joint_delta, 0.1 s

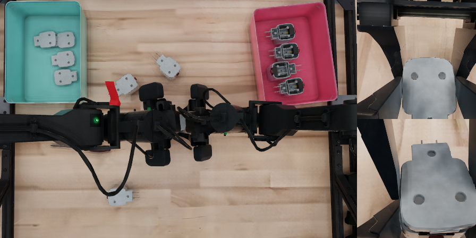R joints -3 115 40 39 -4 -3, 11 -9 24, -3 82 -57, 100 4 0, 42. L joints 1 108 58 -1 -3 -4, 12 1 59, 6 -64 -77, -100 -9 0, 41. Camera -3 3 700, 4 -2 -100, -1 -100 2

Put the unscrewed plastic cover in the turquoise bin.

R500500500500500500493 L500462510454500500493
